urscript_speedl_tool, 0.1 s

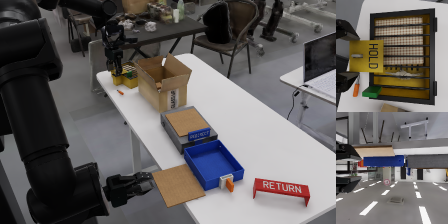R -64 708 669, 93 -1 37, -1 -100 0, 31. L -265 688 1372, -6 100 -4, 66 1 -75, 62. Camera 761, 0 56 83, 100 0 0

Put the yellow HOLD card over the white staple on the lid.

speedl(in_tool([0.000, 0.000, 0.000, 0.00, 0.00, 0.00]), a=5) # right
rq_move(183) # right
speedl(in_tool([0.001, -0.001, 0.018, -0.02, 0.35, -0.02]), a=5) # left
rq_move(150) # left
